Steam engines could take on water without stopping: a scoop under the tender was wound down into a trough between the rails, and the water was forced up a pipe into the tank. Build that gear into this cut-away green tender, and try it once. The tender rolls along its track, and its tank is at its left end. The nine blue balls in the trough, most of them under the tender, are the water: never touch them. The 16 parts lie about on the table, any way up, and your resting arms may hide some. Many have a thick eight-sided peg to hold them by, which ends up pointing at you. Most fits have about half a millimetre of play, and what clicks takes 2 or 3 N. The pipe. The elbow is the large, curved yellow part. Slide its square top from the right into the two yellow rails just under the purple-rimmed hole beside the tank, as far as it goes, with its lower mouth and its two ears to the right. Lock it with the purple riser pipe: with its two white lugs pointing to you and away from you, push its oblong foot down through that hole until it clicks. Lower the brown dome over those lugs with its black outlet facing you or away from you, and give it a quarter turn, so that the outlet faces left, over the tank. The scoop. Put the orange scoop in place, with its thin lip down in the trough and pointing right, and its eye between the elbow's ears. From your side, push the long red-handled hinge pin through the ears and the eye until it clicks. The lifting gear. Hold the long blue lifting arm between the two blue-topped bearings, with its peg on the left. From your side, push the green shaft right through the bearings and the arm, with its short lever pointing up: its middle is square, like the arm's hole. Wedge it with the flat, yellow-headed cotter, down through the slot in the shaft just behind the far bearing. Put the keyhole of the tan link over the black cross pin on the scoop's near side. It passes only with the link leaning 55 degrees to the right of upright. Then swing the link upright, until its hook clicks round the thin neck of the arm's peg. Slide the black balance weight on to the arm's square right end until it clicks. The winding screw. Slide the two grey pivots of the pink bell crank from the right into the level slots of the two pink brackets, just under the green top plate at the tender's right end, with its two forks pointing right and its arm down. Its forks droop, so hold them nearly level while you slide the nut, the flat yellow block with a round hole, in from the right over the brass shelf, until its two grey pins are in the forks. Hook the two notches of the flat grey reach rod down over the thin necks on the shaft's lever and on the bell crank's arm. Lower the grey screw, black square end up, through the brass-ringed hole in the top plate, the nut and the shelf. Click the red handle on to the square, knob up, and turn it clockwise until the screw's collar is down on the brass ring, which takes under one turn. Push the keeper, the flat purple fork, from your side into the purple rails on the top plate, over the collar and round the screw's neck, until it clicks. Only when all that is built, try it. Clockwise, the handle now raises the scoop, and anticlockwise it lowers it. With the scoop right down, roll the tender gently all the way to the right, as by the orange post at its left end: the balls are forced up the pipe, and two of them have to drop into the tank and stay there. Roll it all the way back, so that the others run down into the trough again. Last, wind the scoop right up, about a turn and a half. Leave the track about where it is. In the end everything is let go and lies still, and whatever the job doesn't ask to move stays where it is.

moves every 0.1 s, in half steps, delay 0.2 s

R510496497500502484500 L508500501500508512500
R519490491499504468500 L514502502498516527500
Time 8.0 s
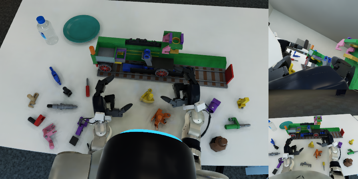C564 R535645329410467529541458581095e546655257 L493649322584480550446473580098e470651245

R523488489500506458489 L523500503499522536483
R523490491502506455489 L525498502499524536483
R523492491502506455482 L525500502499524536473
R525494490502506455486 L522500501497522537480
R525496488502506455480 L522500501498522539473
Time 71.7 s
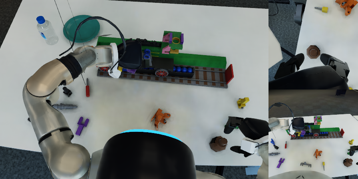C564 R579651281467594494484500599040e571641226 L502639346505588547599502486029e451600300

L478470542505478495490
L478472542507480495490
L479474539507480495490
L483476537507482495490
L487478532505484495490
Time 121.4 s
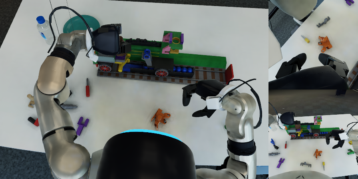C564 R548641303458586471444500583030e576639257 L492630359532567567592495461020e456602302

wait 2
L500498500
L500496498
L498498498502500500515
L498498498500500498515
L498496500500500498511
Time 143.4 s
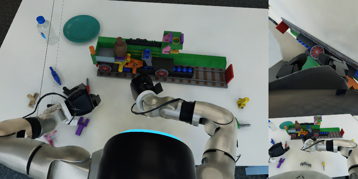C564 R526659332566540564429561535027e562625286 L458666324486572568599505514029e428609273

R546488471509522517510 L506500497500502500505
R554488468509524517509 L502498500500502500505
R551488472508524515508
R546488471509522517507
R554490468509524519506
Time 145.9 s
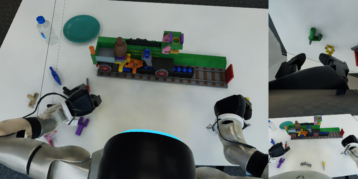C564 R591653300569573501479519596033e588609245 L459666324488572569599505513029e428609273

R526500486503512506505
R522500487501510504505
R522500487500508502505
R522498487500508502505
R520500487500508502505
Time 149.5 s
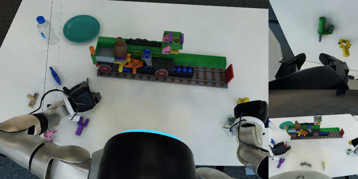C564 R601652294562578493493515599033e587602242 L458672330487571569599505513012e431615277

R500500500500500500505 L502502502500500498491
R500500500500500500505
R500500500500500500505
R500498500500500500505
R500498500500500500505
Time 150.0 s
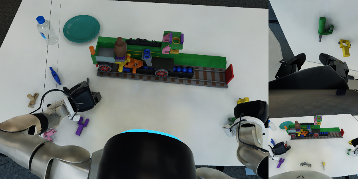C564 R601652294562578493493515599033e587602242 L458672330488571569599504513012e431615277

R500500500500500500505 L502486498
R500500500500500500505 L504472497
R500500500500500500505 L527460490499506494491
R500500500500500500505 L550458485498510488491
R500500500500500500505 L570462480498514484491
R500500500500500500505 L576466479498516484491
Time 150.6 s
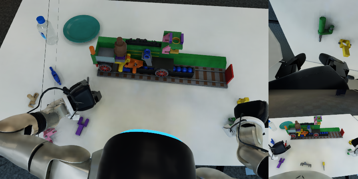C564 R601652294562578493493515599033e587602242 L461667329491573568599502511012e430612276

R500500500500500500505 L572470481498514486491
R500500500500500500505 L571468486500514486491
R500500500500500500505 L575464487502516484491
R500500500500500500505 L567468488502516486491
R500500500500500500505 L566466494502514486491
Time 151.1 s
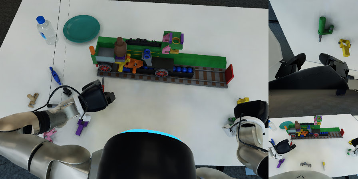C564 R601652294562578493493515599033e587602242 L477661325507574566599490501012e431611278

R500500500500500500505 L569464502504512485491
R500500500500500500505 L567462515504510485491
R500500500500500500505 L554468522504506485491
R500500500500500500505 L535476521504504489491
R500500500500500500505 L520484527505500493491
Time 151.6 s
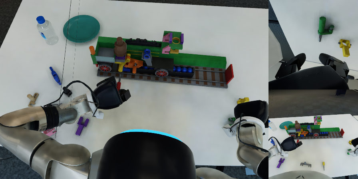C564 R601652294562578493493515599033e587602242 L491654326521572566597479492012e433613282

R500500500500500500505 L513486531505498495491
R500500500500500500505 L511488531505498495491
R500500500500500500505 L508490525505498495491
R500500500500500500505 L505490521
R500500500500500500505 L505490520
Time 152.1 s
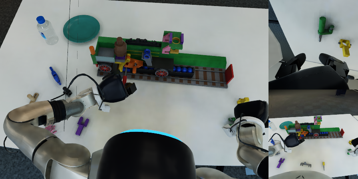C564 R601652294562578493493515599033e587602242 L494654331522571567597476493012e436615285

R500500500500500500505 L505490521
R500500500500500500505 L505490521
R500500500500500500505 L505490520
R500500500500500500505 L504488514
R500500500500500500505 L503488508
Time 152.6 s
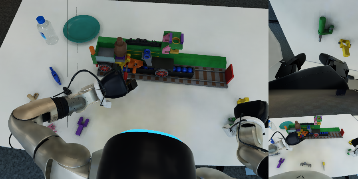C564 R601652294562578493493515599033e587602242 L495654335522571567597475494012e438616287

R500500500500500500505 L503488504
R500500500500500500505 L503488504
R500500500500500500505 L503488504
R500500500500500500505 L503488504
R500500500500500500505 L503490504
R500500500500500500505 L502492502
R500500500500500500505 L500496502
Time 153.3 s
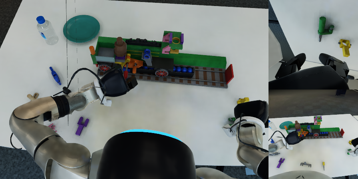C564 R601652294562578493493515599033e587602242 L495653336523570568597475493012e438616287

R500500500500500500505 L500498500
R500500500500500500505
R500500500500500500505
R500500500500500500505
R500500500500500500505
R500500500500500500505 L500500502497494492491
R500500500500500500505 L501500504496488484491
R500500500500500500505 L501502504496490484491
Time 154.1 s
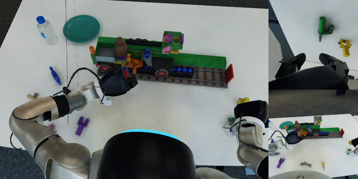C564 R601652294562578493493515599033e587602242 L495652336523569569596474494012e438616287

R500500500500500500505 L503502504497496492491
R500500500500500500505
R500500500500500500505 L498506502
R500500500500500500505 L500506500
R500500500500500500505 L502504500
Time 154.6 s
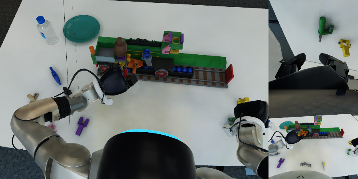C564 R601652294562578493493515599033e587602242 L495652337524568569595468498012e438617287

R500500500500500500505 L502504498
R500500500500500500505 L502504498
R500500500500500500505
R500500500500500500505
R500500500500500500505
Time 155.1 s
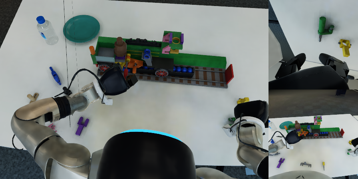C564 R601652294562578493493515599033e587602242 L495652337525569568595468498012e438618287

R500500500500500500505 L499502504
R500500500500500500505 L499502508
R500500500500500500505 L502500512
R500500500500500500505 L502496512
R500500500500500500505 L502494516
R500500500500500500505 L501492518
R500500500500500500505 L500500500500500500491
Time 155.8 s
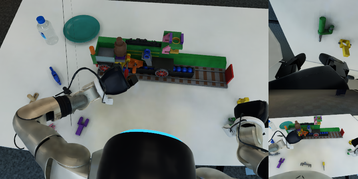C564 R601652294562578493493515599033e587602242 L496654337525571566595468497012e439618288

R500500500500500500505 L500500500500500500491
R500500500500500500505
R500500500500500500505
R500500500500500500505
R500500500500500500505 L497498496
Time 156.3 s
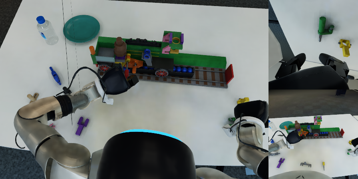C564 R601652294562578493493515599033e587602242 L496654337526571565595468497012e439618288

R500500500500500500505 L499498492
R500500500500500500505 L496492488500502500491
R500500500500500500505 L496490486496504501491
R500500500500500500505 L494488485494506503491
R500500500500500500505 L498486484494506501491
R500500500500500500505 L501490490496504501491
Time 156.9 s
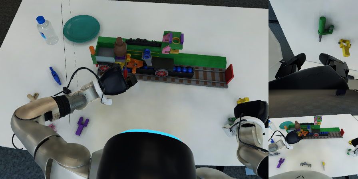C564 R601652294562578493493515599033e587602242 L495653336526572564595469497012e438617287

R500500500500500500505 L503494495
R500500500500500500505 L503496504
R500500500500500500505 L503496508
R500500500500500500505 L501498510
R500500500500500500505 L501498510
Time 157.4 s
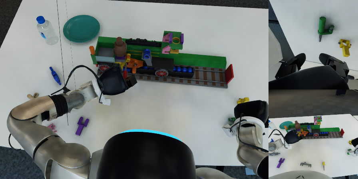C564 R601652294562578493493515599033e587602242 L495652335526573563595470496012e437615287

R500500500500500500505 L501498508
R500500500500500500505 L503498506
R500500500500500500505 L503498504
R500500500500500500505 L502496502
R500500500500500500505 L502496502
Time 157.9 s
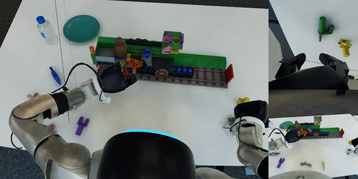C564 R601652294562578493493515599033e587602242 L495652337526573563595470496012e438615288

R500500500500500500505 L502496500
R500500500500500500505
R500500500500500500505
R500500500500500500505
R500500500500500500505
R500500500500500500505
R500500500500500500505 L501500504
R500500500500500500505 L501500510498502498491
R500500500500500500505 L502500514
R500500500500500500505 L500502514
R500500500500500500505 L499498518
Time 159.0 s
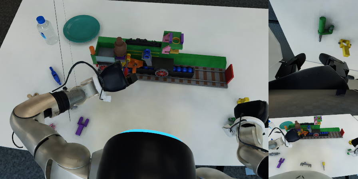C564 R601652294562578493493515599033e587602242 L496652337528574561595468494012e439615289

R500500500500500500505 L499496520
R500500500500500500505 L501496520
R500500500500500500505 L501496520
R500500500500500500505 L499496522
R500500500500500500505 L499496520
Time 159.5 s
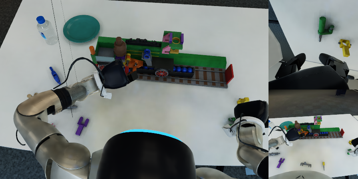C564 R601652294562578493493515599033e587602242 L496652341528574561595469495012e441616290

R500500500500500500505 L501496520
R500500500500500500505 L501496520
R500500500500500500505 L501496520
R500500500500500500505 L501496518
R500500500500500500505 L500496516
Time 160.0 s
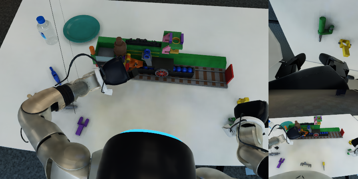C564 R601652294562578493493515599033e587602242 L496652344527574561595469495012e443616292

R500500500500500500505 L500496516
R500500500500500500505 L500496516
R500500500500500500505 L500496516
R500500500500500500505 L502496514
R500500500500500500505 L501496510
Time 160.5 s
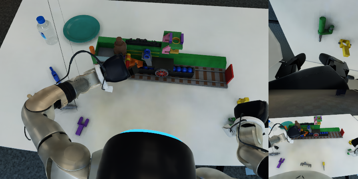C564 R601652294562578493493515599033e587602242 L497652347528574561595469495012e444616293

R500500500500500500505 L501496506
R500500500500500500505 L501496506
R500500500500500500505 L501496506
R500500500500500500505 L501496506
R500500500500500500505 L501496506
R500500500500500500505 L500500500500500500491
R500500500500500500505
R500500500500500500505
R500500500500500500505
R500500500500500500505 L499498504498498500491
R500500500500500500505 L499496508
R500500500500500500505 L499496510
